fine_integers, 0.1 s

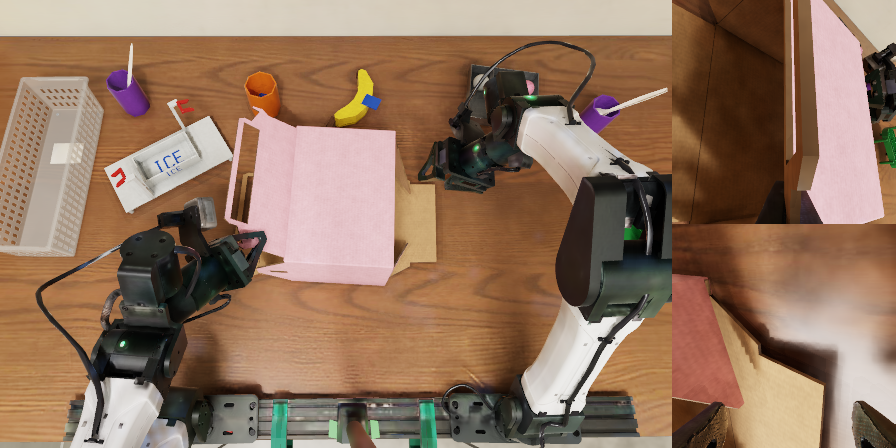R 402 -156 49, 3 48 -88, -6 -88 -48, 59. L 256 143 157, 67 -57 -47, -4 -67 74, 3. Camera 61 33 788, 33 -1 -94, 0 -100 1
40164,-15613,4912,-26405,877,-202,5911,25569,14297,15717,21609,3272,8559,260

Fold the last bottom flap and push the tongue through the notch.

39494,-14711,3052,-26761,973,117,5988,25570,14293,15721,21594,3275,8554,0
